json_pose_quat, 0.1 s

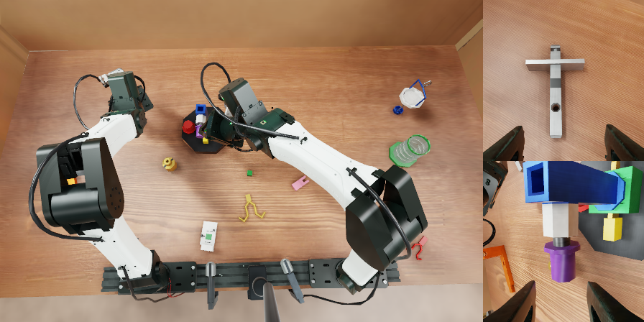R 356 111 153, 24 67 -70, -4 -71 -70, 35. L 509 362 77, 66 37 -65, 50 -86 1, 56. Camera 61 25 785, 32 0 -95, -2 -100 -1
{"right": {"position": [0.356, 0.111, 0.153], "rotation": [0.373, -0.920, 0.065, -0.107], "gripper": 0.035}, "left": {"position": [0.509, 0.362, 0.077], "rotation": [0.102, -0.877, -0.240, -0.404], "gripper": 0.056}}

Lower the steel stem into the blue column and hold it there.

{"right": {"rotation": [0.372, -0.920, 0.065, -0.107], "gripper": 0.036}, "left": {"position": [0.508, 0.364, 0.068], "rotation": [0.103, -0.879, -0.243, -0.396]}}
